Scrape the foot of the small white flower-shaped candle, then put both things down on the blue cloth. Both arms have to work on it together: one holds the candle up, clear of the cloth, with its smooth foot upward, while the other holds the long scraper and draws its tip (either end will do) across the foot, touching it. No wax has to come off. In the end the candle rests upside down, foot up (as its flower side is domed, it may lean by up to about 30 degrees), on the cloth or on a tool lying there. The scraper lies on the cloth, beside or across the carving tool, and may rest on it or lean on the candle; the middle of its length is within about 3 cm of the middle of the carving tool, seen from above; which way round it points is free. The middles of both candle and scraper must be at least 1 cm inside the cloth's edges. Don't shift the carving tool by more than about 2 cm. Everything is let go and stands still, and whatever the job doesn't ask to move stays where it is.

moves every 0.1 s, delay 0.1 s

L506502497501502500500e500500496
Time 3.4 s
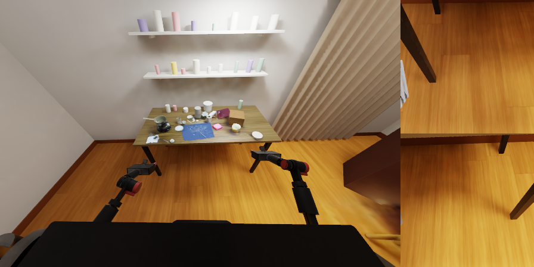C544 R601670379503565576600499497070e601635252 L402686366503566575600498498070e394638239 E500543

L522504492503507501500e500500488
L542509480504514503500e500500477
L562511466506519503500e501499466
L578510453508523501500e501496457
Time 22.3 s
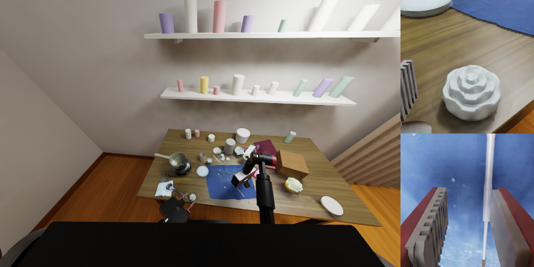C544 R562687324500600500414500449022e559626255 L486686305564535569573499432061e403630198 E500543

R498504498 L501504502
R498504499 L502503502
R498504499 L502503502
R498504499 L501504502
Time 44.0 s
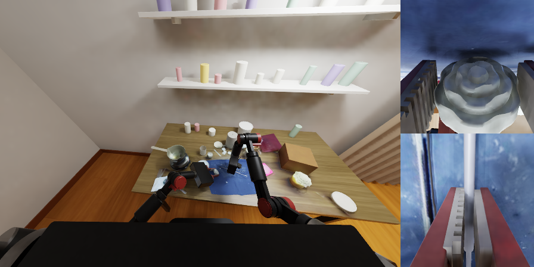C543 R548677343501600500465500406005e562621277 L524674338578552535460500591039e429637251 E500543

L500504500
L500500500
L500500500
hold
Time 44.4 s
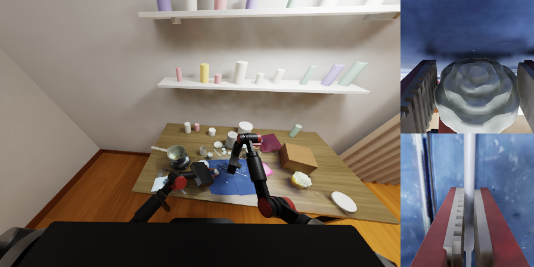C543 R548677343501600500465500406005e562621277 L525675339579551535460500591039e429637251 E500543

hold
R500501500500500500514 L500501500500500500520
R500501500500500500509 L500501500500500500520
L500501500500500500516
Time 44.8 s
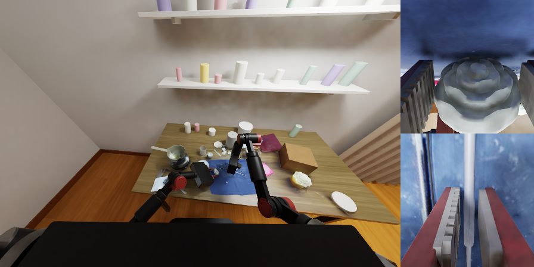C543 R548677343501600500465500406012e562621277 L525675339579551535459500591048e429637251 E500543

hold
hold
hold
hold
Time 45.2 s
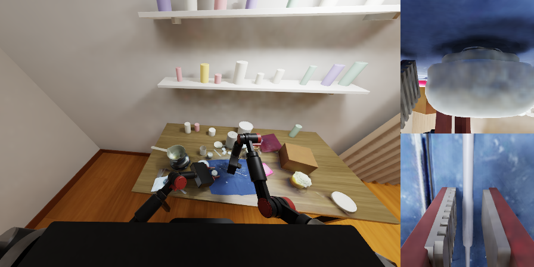C543 R548677343501600500465500406013e562620277 L525675339579551535459500591058e429637251 E500543

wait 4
R500493500 L500493500
R500485500 L500485500
R501473498 L498473499
R504463497 L496464497
R508458492 L490458494
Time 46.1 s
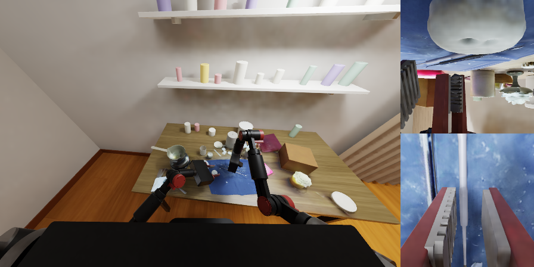C543 R548669342500600499464499407013e561619279 L524666338578552535460500592058e430637251 E500543

R511455487 L485455490e512498489
R512460487 L485461490e516497489
R511465489 L487466491
R506482494 L492481496
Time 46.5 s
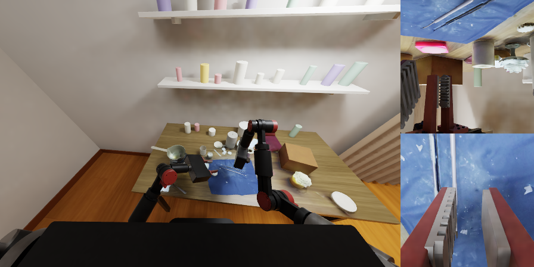C543 R552651337500600499464499407013e561617282 L518648335578551535460500592058e434636248 E500543

R501496499 L498496499
hold
hold
hold
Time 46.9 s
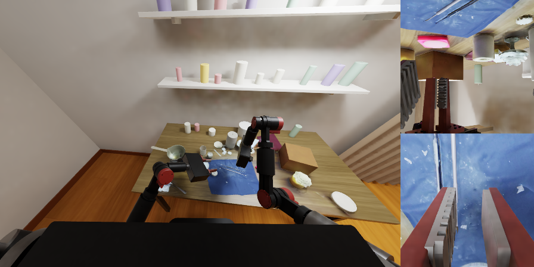C543 R553647337500600500464500407013e562616283 L517645334579551535460499592058e435636248 E500543

hold
hold
hold
hold
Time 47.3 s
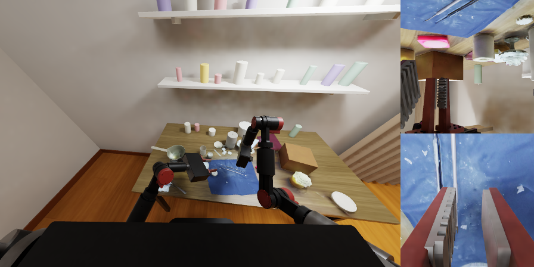C543 R553647337500600500464500407013e562616283 L517645334579551535460500592058e435636248 E500543

hold
hold
hold
hold
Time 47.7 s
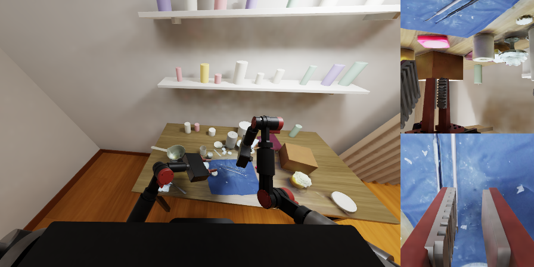C543 R553647337500600500464500407013e562616283 L517645334579551535460500592058e435636248 E500543

hold
hold
hold
hold
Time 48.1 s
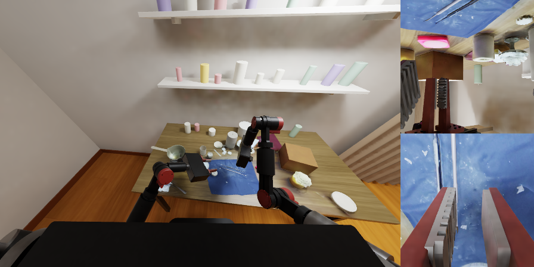C543 R553647337500600500464500407013e562616283 L517645334579551535460500592058e435636248 E500543

done
